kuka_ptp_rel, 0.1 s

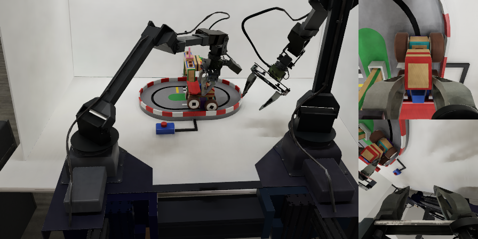R joints -9 7 40 38 65 1, 261 -207 143, -17 60 -78, -58 -70 -41, 66. L joints -43 54 -43 10 89 44, 414 -52 97, -1 24 -97, -100 0 1, 31. Camera -723 124 713, 84 -6 -55, -7 -100 0

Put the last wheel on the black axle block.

R: GRIP(67.3)
L: PTP_REL {A1 -0.05, A2 0.07, A3 -0.19, A4 0.00, A5 0.13, A6 -0.01}
L: GRIP(0.0)
